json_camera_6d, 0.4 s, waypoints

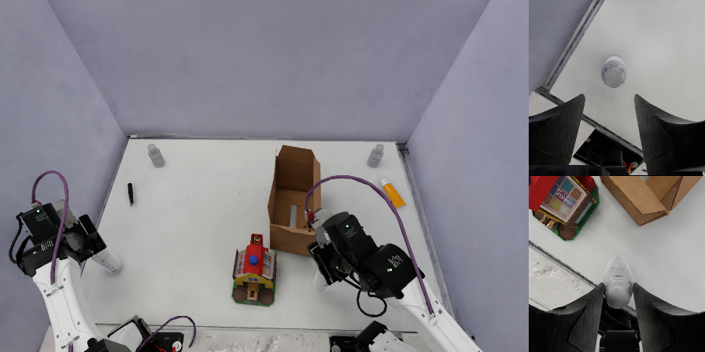R 153 220 765, -30 12 95, 82 -48 32, 34. L -475 202 830, -32 8 94, 82 -48 32, 61. Camera 980, -1 -56 -83
{"right": {"position": [0.153, 0.220, 0.765], "rotation": [-0.490, -0.870, -0.043, 0.818, -0.477, 0.321], "gripper": 0.034}, "left": {"position": [-0.475, 0.202, 0.830], "rotation": [-0.480, -0.872, -0.092, 0.816, -0.483, 0.319], "gripper": 0.061}}

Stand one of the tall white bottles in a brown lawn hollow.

{"right": {"position": [0.069, 0.254, 0.705], "rotation": [-0.704, -0.673, -0.224, 0.521, -0.705, 0.480], "gripper": 0.000}, "left": {"position": [-0.475, 0.202, 0.830], "rotation": [-0.479, -0.873, -0.093, 0.817, -0.482, 0.318], "gripper": 0.062}}
